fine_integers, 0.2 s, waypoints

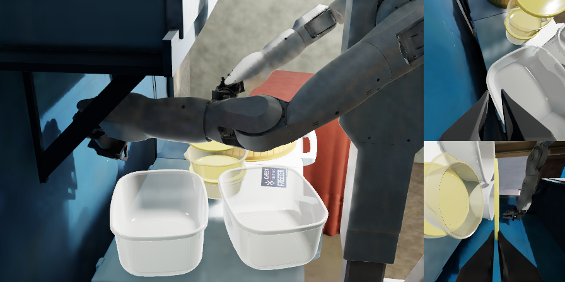R 525 -144 227, 10 98 -16, 1 16 99, 6. L 733 219 243, -13 -56 -82, -96 26 -2, 24. Camera 266 1472 916, 15 -89 -43, -99 -16 0
52518,-14410,22695,1175,23341,19910,626,73306,21853,24315,15823,-20904,5220,2426

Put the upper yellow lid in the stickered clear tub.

52462,-14322,22333,1229,23377,19944,0,73299,21853,24305,15823,-20903,5218,2547
